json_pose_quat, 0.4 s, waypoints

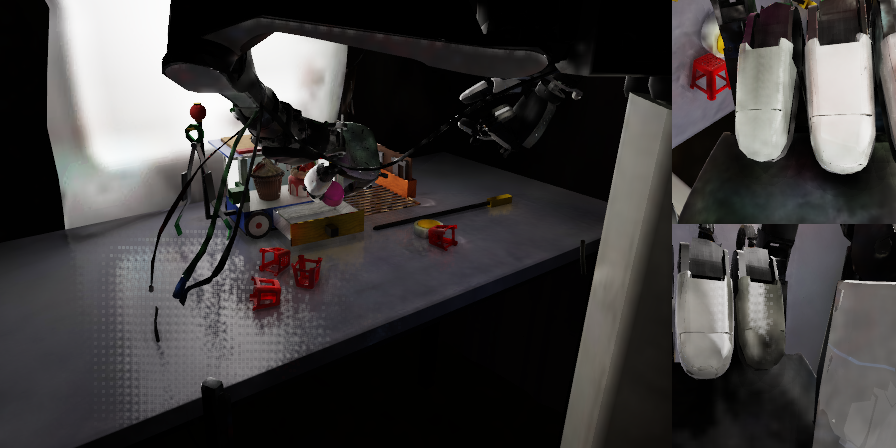R 369 -223 212, 97 26 -1, 1 -1 100, 27, tips 41 96 68, 43 43 73, 27 74 5, 41 73 -7, 56 69 -19. L 459 14 82, 20 -5 -98, -25 -97 0, 40, tips 34 -105 75, 36 -40 78, 19 -74 13, 33 -75 -3, 47 -74 -14. Camera -288 583 412, 73 -56 -38, -61 -79 0
{"right": {"position": [0.369, -0.223, 0.212], "rotation": [0.427, 0.436, 0.561, 0.559], "gripper": 0.027, "thumb": [0.041, 0.096, 0.068], "index": [0.043, 0.043, 0.073], "middle": [0.027, 0.074, 0.005], "ring": [0.041, 0.073, -0.007], "little": [0.056, 0.069, -0.019]}, "left": {"position": [0.459, 0.014, 0.082], "rotation": [0.015, 0.987, -0.125, 0.101], "gripper": 0.040, "thumb": [0.034, -0.105, 0.075], "index": [0.036, -0.040, 0.078], "middle": [0.019, -0.074, 0.013], "ring": [0.033, -0.075, -0.003], "little": [0.047, -0.074, -0.014]}}

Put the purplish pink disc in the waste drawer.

{"right": {"rotation": [0.426, 0.435, 0.562, 0.559], "gripper": 0.023, "thumb": [0.041, 0.097, 0.068]}, "left": {"position": [0.459, 0.011, 0.070], "rotation": [0.017, 0.987, -0.125, 0.101], "gripper": 0.000, "thumb": [0.034, -0.106, 0.075]}}
